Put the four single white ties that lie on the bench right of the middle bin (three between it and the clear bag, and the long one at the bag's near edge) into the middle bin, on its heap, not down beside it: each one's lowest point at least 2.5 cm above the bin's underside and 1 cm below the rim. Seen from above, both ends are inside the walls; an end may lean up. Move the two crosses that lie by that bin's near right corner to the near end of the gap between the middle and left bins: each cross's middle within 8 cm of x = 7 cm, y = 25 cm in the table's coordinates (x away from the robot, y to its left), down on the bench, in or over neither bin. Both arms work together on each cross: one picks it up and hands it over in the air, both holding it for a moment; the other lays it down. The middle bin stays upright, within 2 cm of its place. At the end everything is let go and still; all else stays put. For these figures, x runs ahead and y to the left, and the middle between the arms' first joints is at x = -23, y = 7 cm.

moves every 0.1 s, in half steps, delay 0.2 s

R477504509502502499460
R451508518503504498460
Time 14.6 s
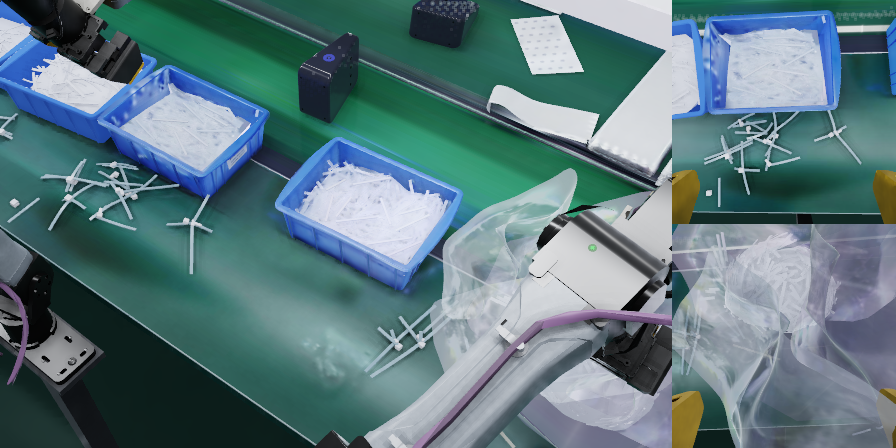C550 R566664349527588538578503438084 L422661458527588539581502441093

R412512532507506492460
R387504538512512486464
R383506543520520483473
R394514548524530482491
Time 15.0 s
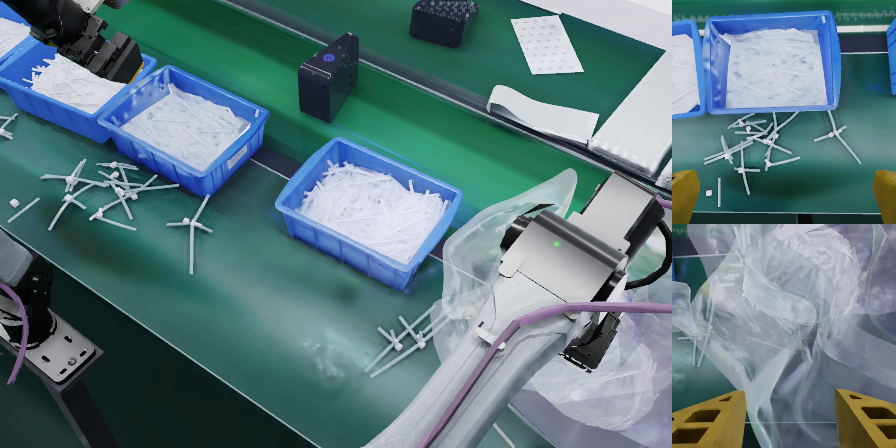C550 R548669356525589539582502443023 L422661458527588539581502441093

R418538557529538486500
R433552568536542489500
R458568578547544490500
R470570588557542490500
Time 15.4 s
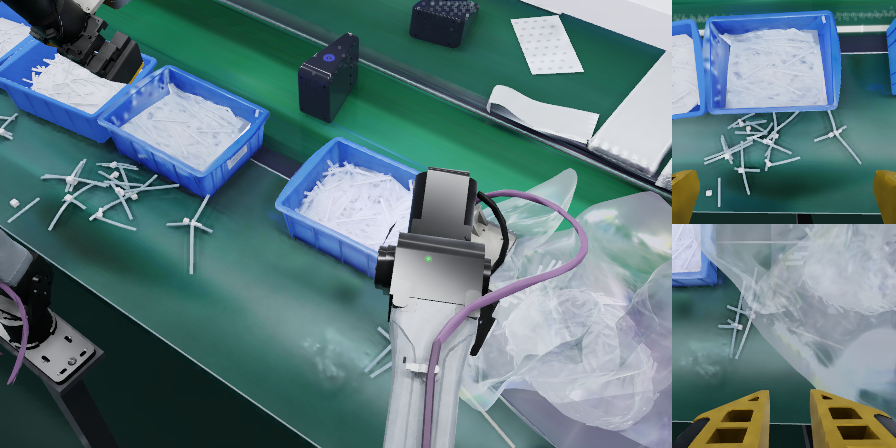C550 R529681364531585542580500440018 L422661458527588539581502441093

R486574597565538495500
R493568606571534495500
R496570607566528496500
R494570604559524496500
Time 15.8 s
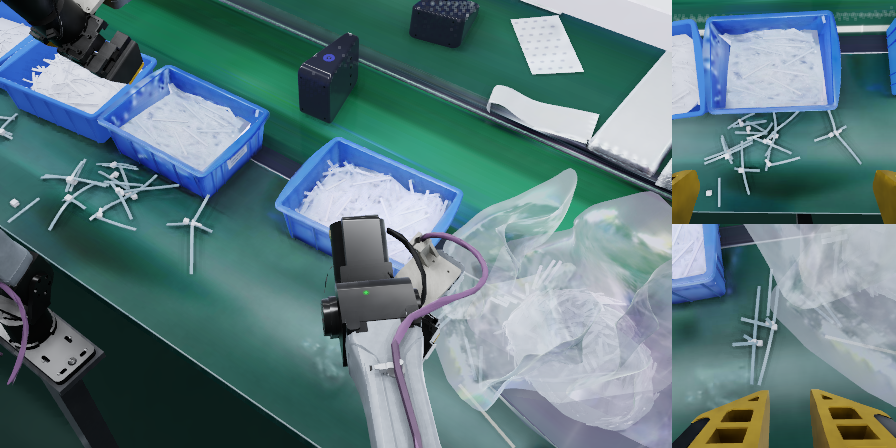C550 R524699372539577550573507432018 L422661458527588539581502441093

R496564582541518495500
R499556563525514494500
R503542542512512493500
R506540525501508492500
